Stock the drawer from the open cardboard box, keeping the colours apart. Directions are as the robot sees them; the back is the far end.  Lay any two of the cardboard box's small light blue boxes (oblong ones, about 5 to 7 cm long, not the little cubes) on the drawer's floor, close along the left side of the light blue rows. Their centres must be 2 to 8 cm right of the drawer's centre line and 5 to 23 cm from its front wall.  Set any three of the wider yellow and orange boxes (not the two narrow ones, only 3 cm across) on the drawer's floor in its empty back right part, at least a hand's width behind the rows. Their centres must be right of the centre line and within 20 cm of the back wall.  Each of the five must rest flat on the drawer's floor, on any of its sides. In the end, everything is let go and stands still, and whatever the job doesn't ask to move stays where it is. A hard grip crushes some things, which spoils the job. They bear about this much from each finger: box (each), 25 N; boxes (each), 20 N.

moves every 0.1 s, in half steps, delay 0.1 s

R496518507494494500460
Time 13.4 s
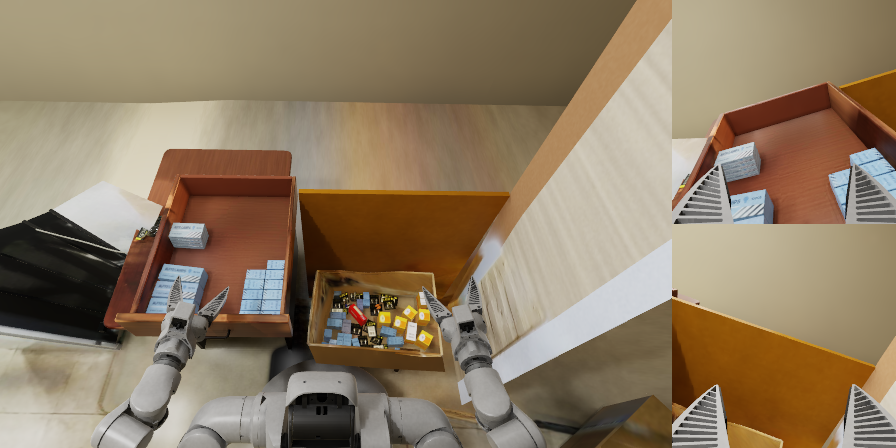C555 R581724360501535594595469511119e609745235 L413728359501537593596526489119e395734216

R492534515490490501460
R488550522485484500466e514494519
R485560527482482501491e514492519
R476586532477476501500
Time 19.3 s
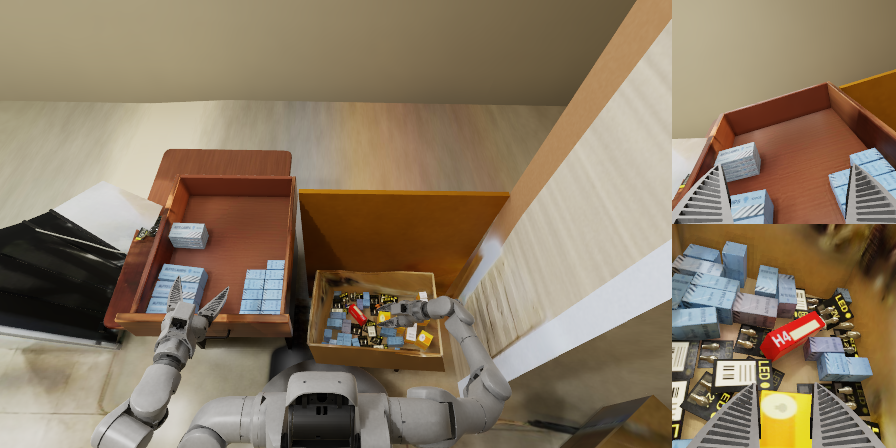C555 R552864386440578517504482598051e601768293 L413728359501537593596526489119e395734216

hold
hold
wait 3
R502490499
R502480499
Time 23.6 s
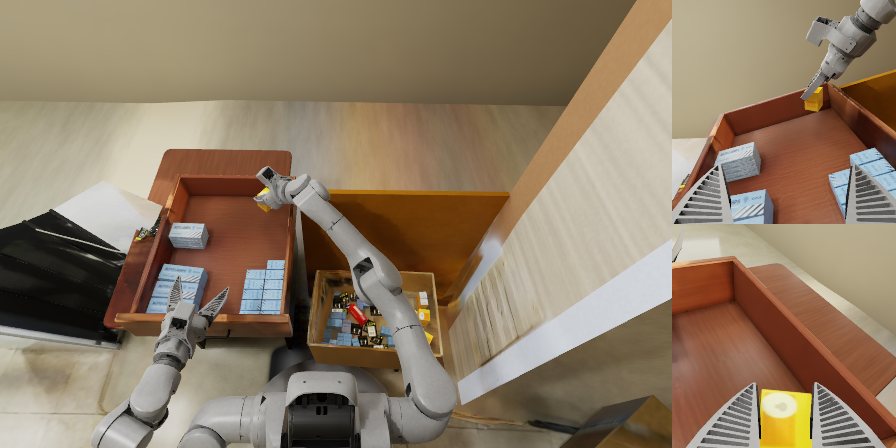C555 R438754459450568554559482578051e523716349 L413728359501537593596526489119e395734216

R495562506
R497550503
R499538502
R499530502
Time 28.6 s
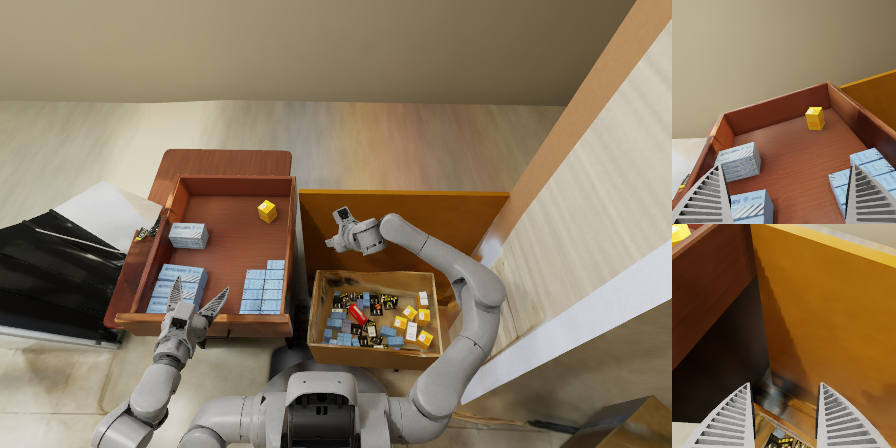C555 R510778422481586548591496542063e595716343 L413728359501537593596526489119e395734216

R583576458497530497500
R578570462497530497500
R582580459496530495500e537468464
R578574462499530496500
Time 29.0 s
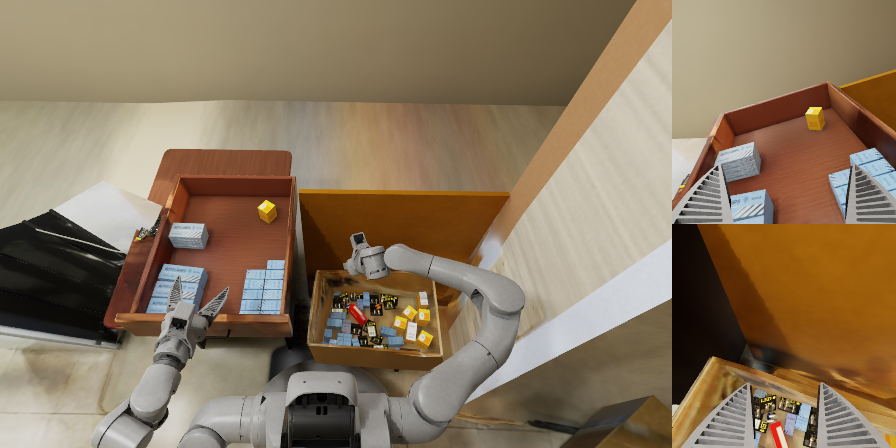C555 R526797411494589545597494525063e605712335 L413728359501537593596526489119e395734216

R573570464501528498500
R575580459499528496500
R577580456499528496500e512484486
R577580456500528494500e508488491
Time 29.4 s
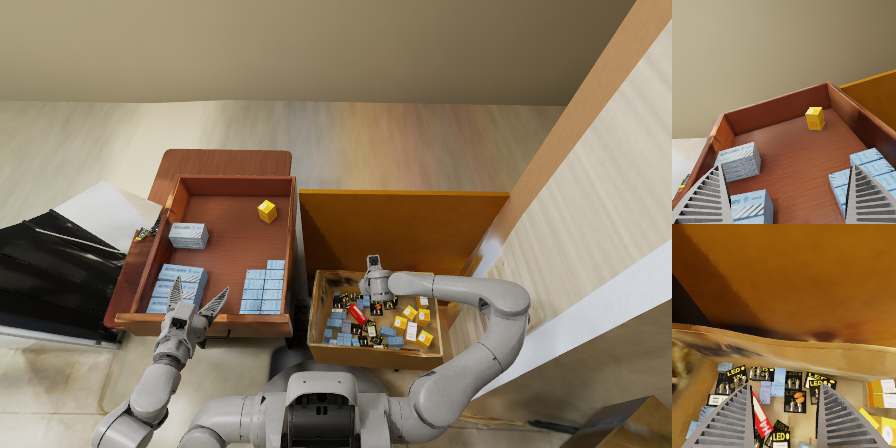C555 R543816399506591542599491505063e610710329 L413728359501537593596526489119e395734216

R571576460503526495500
R575582452503526495500
R575586444500526494500e497514503
R568578448500524494500e491516511
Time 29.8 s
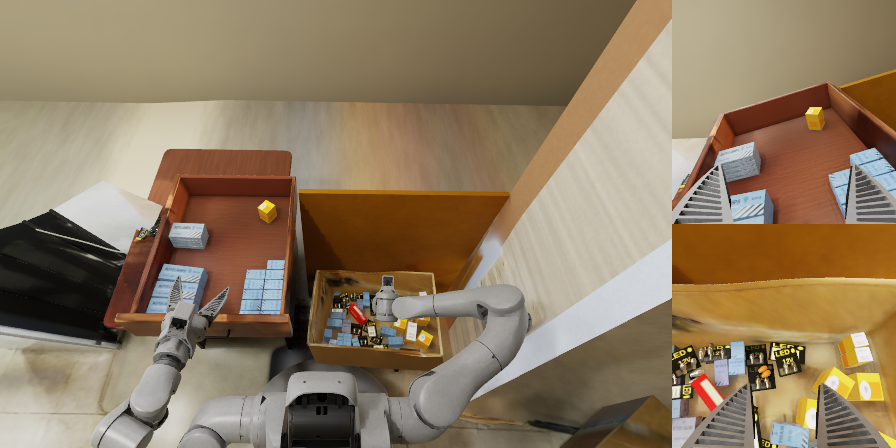C555 R559833388518590539598486486063e611711327 L413728359501537593596526489119e395734216

R552562464503518495500
R543552468503514495500
R538542472501512496500
R532534480501508498500
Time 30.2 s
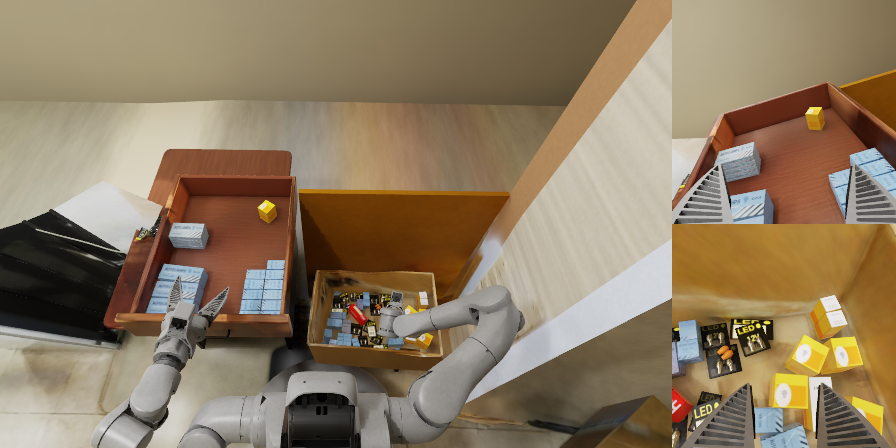C555 R571847379527589536594482472063e610715329 L413728359501537593596526489119e395734216

R518518490e489498514
R508506498e488490516
R498494513
R498496509
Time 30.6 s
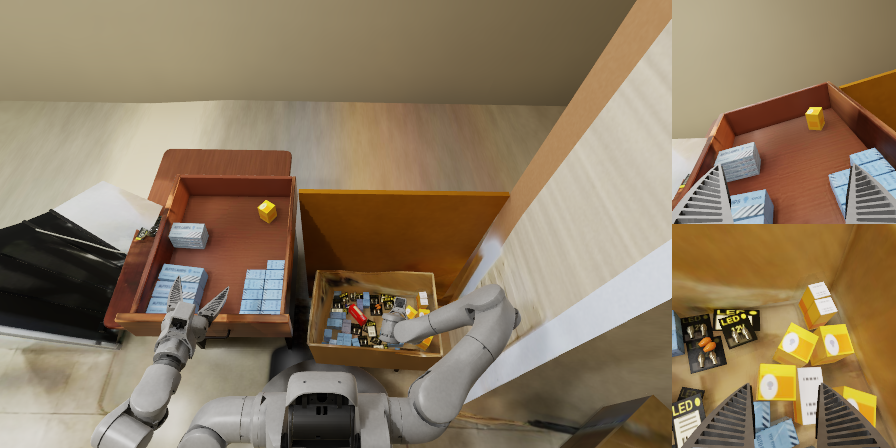C555 R573849377529589536594481471063e609715330 L413728359501537593596526489119e395734216

R500498506
R500498506
R501498504
hold
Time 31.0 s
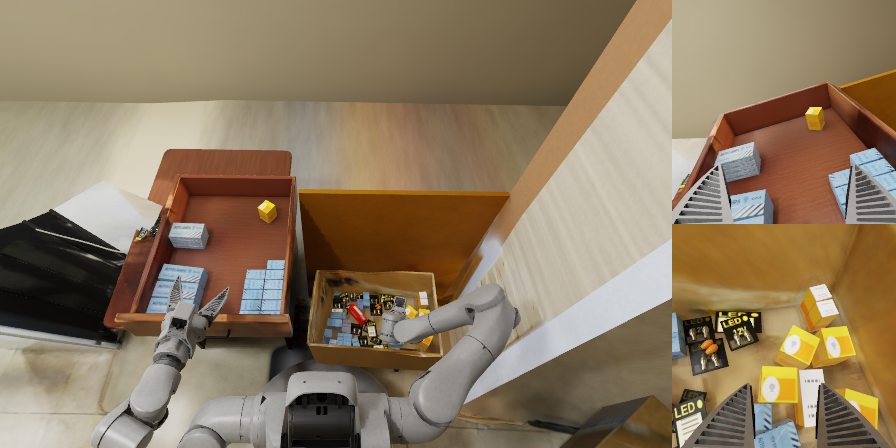C555 R573849378528589536594482471063e609715330 L413728359501537593596526489119e395734216

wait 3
R501510502500502500500
R502518506502504499500
R502528506e476508526
R501536504500502500500e471508530
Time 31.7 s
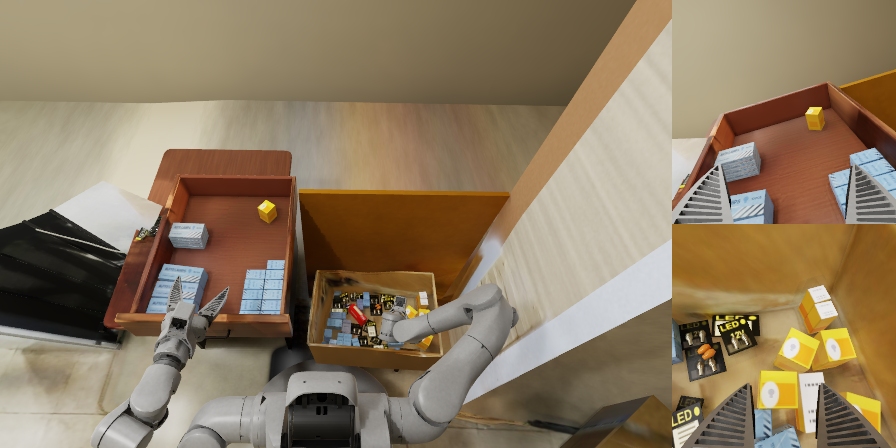C555 R574852379529589536593482468063e607717331 L413728359501537593596526489119e395734216

R501532510
R502532506
R501530502
R500528500e480506518
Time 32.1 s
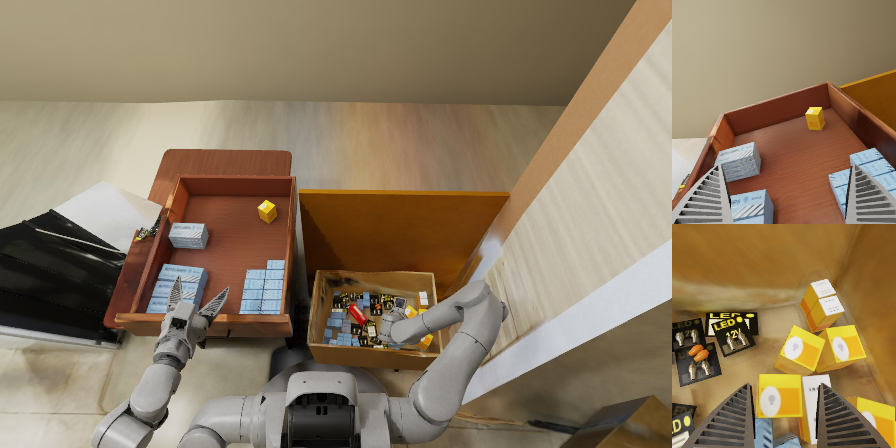C555 R575858381530588536593482468063e603718335 L413728359501537593596526489119e395734216

R499524498e477502521
R499518504
R499516504
R501518498
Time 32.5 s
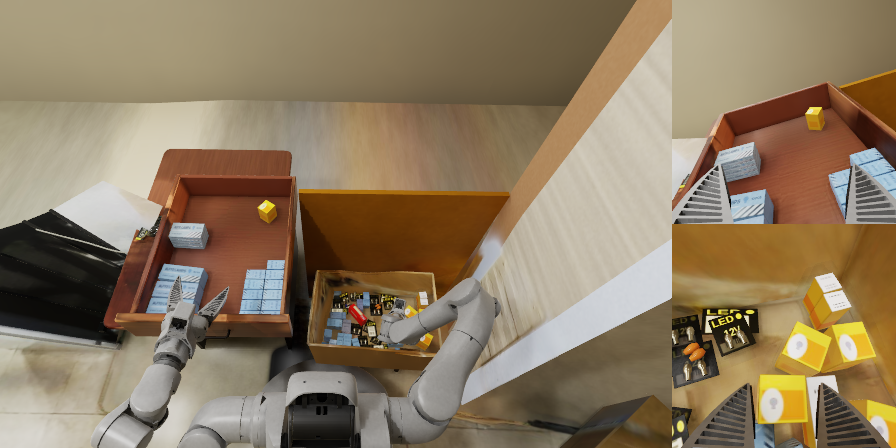C555 R576862381530588536593482468063e601720337 L413728359501537593596526489119e395734216

R498514499
R496510499e487500512
R495506497498500501495e489496512
R498500501500500500495
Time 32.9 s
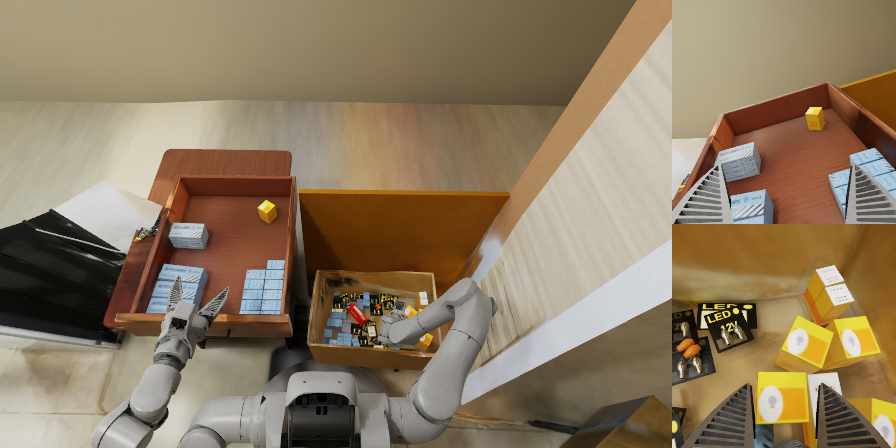C555 R576864381530589536593482468061e600720338 L413728359501537593596526489119e395734216

R499498502500500500495
R498500501500500500495
R496500501500500500495
R498500501500500500495
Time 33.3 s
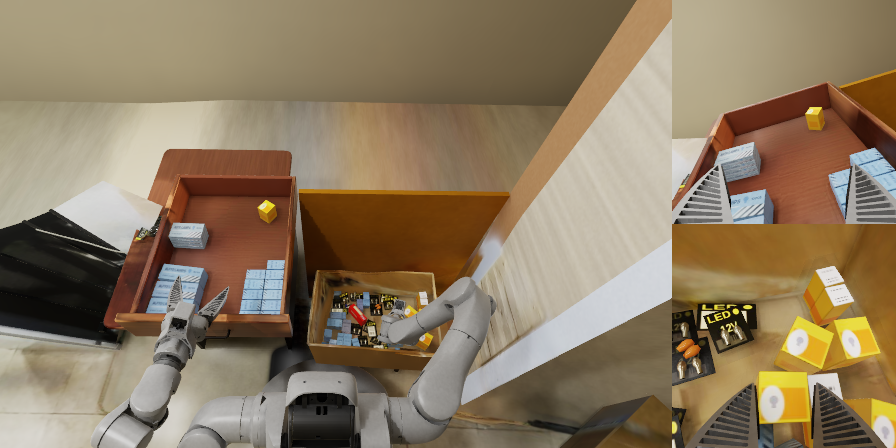C555 R576864381530589536593482468053e599720339 L413728359501537593596526489119e395734216

R498500501500500500495
hold
hold
hold
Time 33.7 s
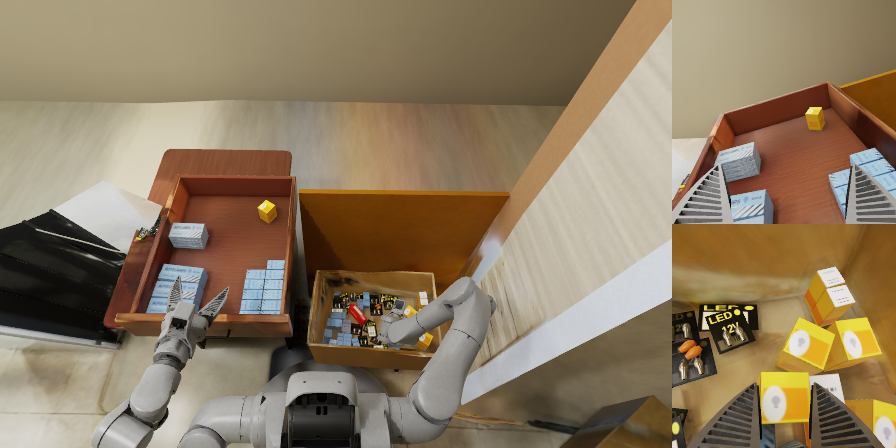C555 R575864381530589536593482468049e599720339 L413728359501537593596526489119e395734216

hold
R501500498500500500495
R501500498500500500495
R499500498500500500495
R500500500500500500508
hold
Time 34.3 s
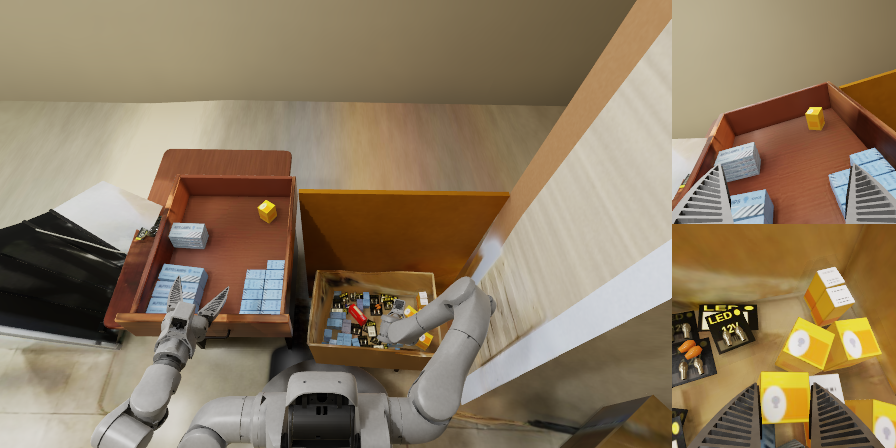C555 R575864381530589536593482468049e599720339 L413728359501537593596526489119e395734216

hold
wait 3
R499492502
R499482502
R498468507
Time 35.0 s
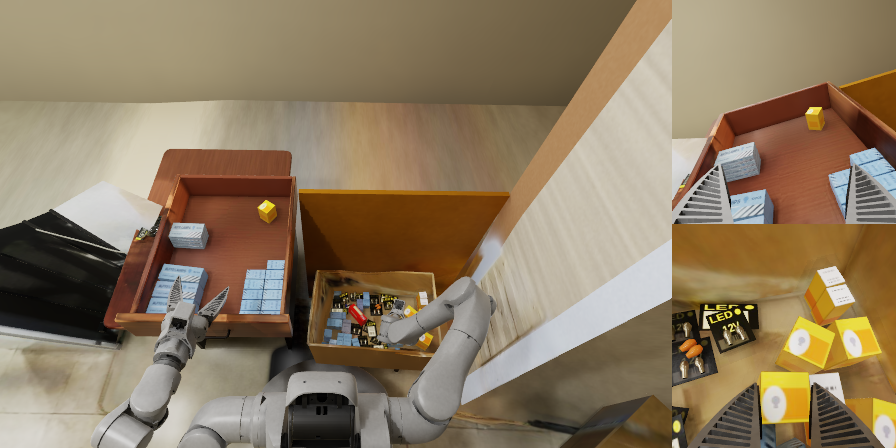C555 R575863381529589536593482468049e599719339 L413728359501537593596526489119e395734216

R501462510
R498452513
R494442514
R483424520500496500500e498432507
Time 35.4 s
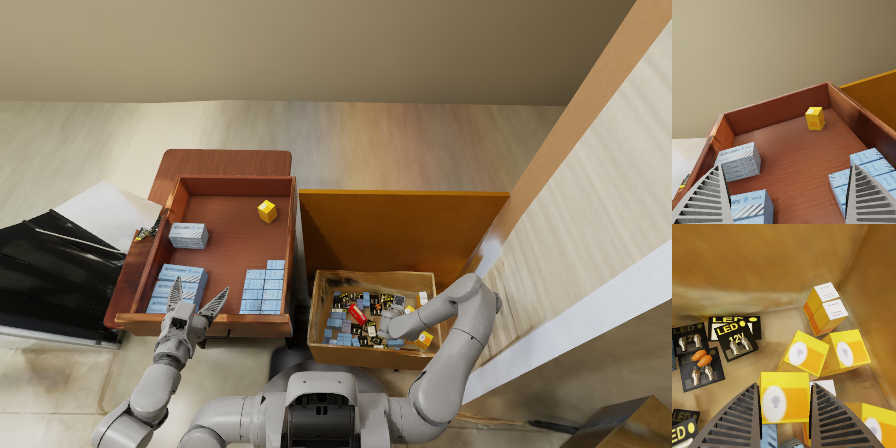C555 R574855383529589536593482468049e600713339 L413728359501537593596526489119e395734216

R473412527500492500500e497420505
R452392542501484502500
R442380545501482504500
R431376550503480503500
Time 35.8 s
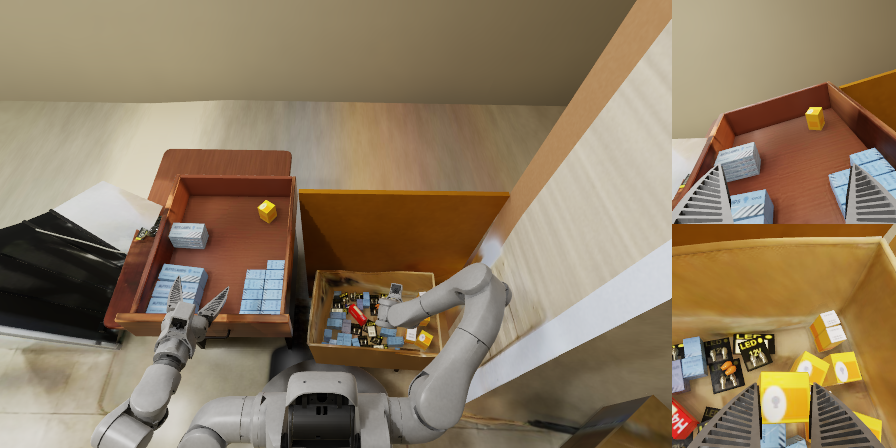C555 R567838387526589537595483475049e600699339 L413728359501537593596526489119e395734216

R429378549505478503500
R426382545505476503500e476408490
R423384542505474503500e472408490
R416382546507472502500
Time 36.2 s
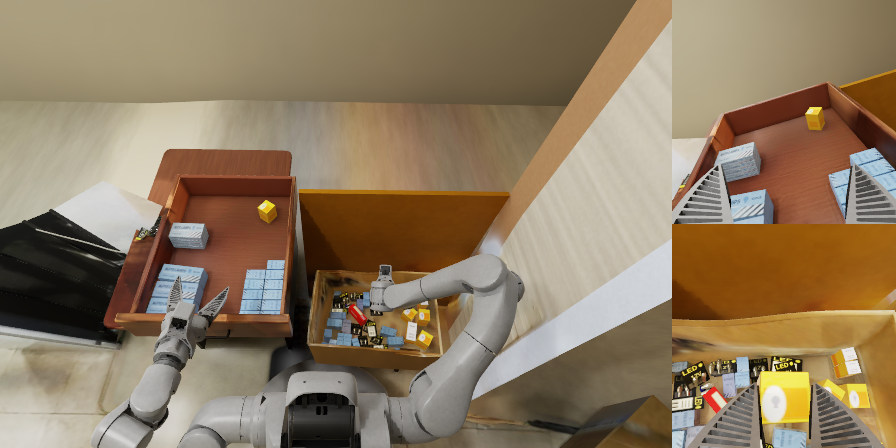C555 R550812396517589543599486492049e597681336 L413728359501537593596526489119e395734216

R417386542507474502500
R418388541507476502500
R418388541507476502500
R416390540507474502500
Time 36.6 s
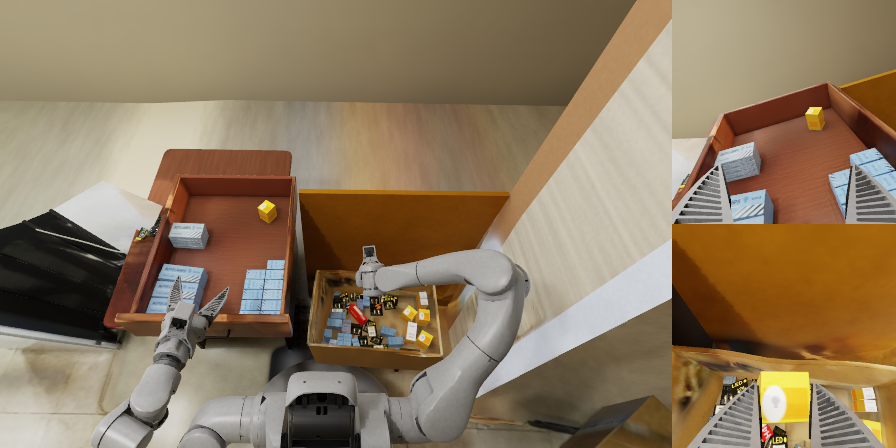C555 R533790404507587548599488509049e593668334 L413728359501537593596526489119e395734216

R417392536507474502500
R416392534507474502500
R414394534509476502500
R414396534509476502500
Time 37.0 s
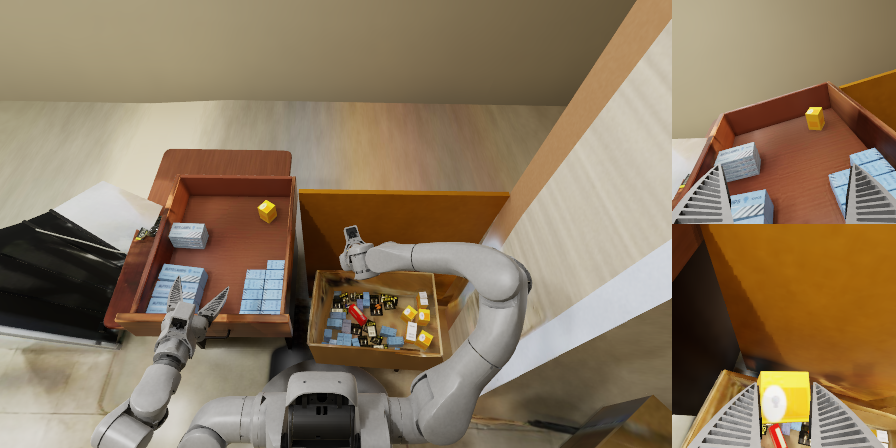C555 R517771410497585553596488524049e589661332 L413728359501537593596526489119e395734216

R411398531507476502500e475488508
R409398530507476502500e473498514
R413408530506476500500
R407416530506474500500
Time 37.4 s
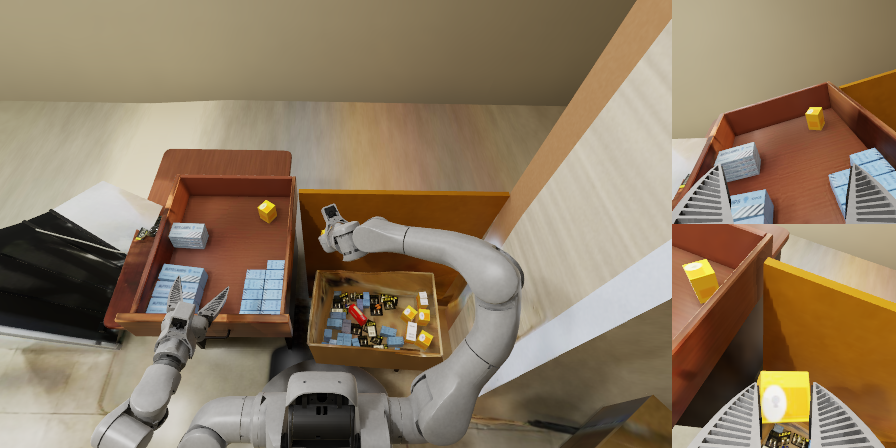C555 R498750417486582556591489539049e582658333 L413728359501537593596526489119e395734216

R400418530506474500500
R392432528506474500500e437520542
R383446529506474498500e427536549
R381484529501476498500
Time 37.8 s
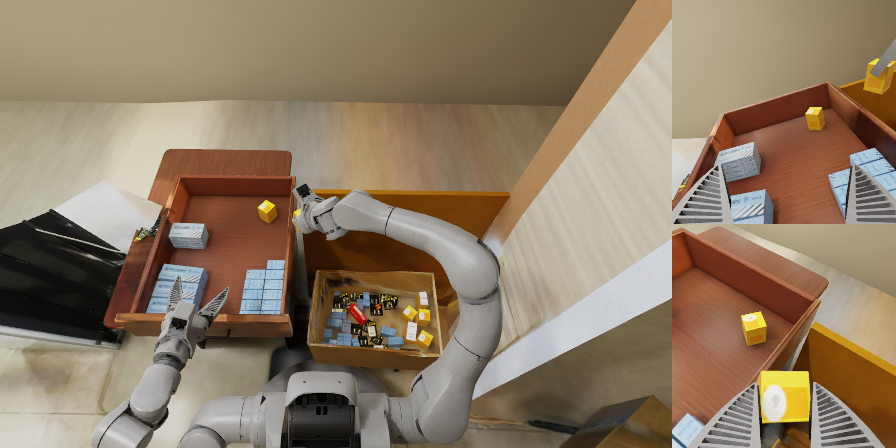C555 R473731424473578557581486557049e568659339 L413728359501537593596526489119e395734216

R370498527502474499500
R369524523501474498500
R371548522501474498500e391578539
R380576519499476498500e396594536
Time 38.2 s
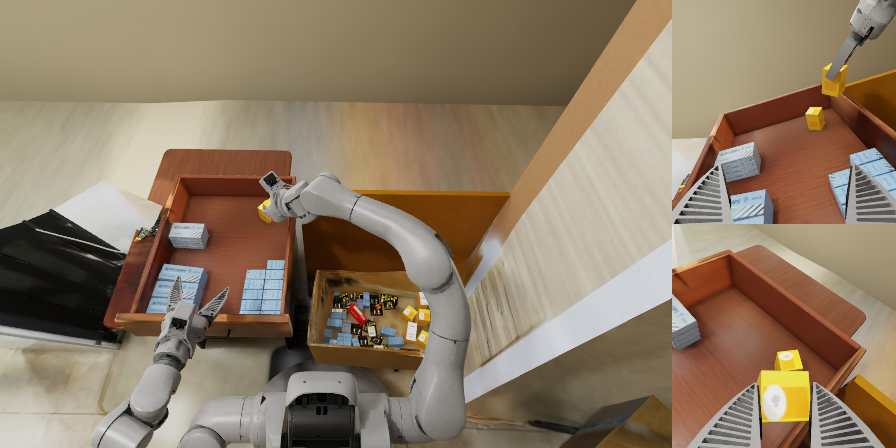C555 R447731431463576554569483570049e548669346 L413728359501537593596526489119e395734216

R394606517495478497500
R414606513497482497500
R433604512499486496500
R455588511501492496500
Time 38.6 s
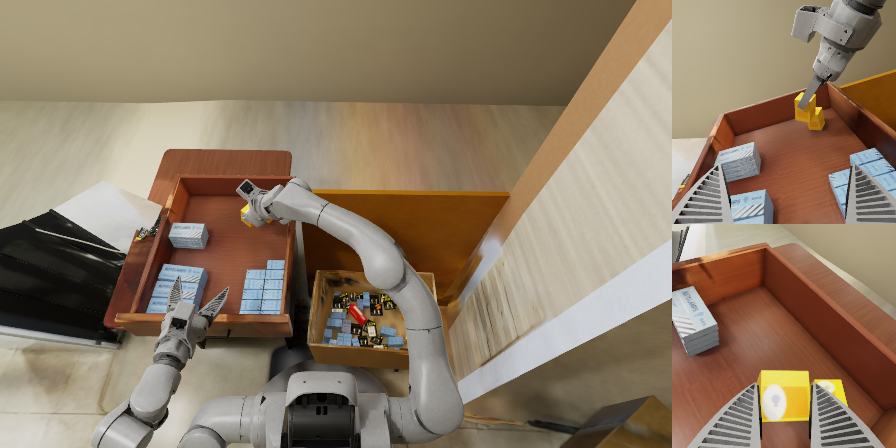C555 R430750436458577548560483578049e532684350 L413728359501537593596526489119e395734216

R471574507501494498500e463566501
R485558505e483554505
R499560498
R502542499
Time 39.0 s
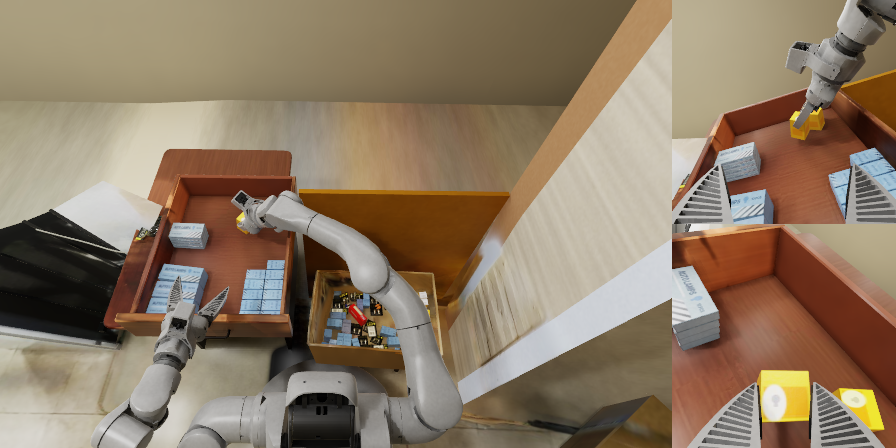C555 R426761437458577548557482580049e527694350 L413728359501537593596526489119e395734216

R500530500499500498500e494520500
R503524503e494518500
R502520499
R504512499
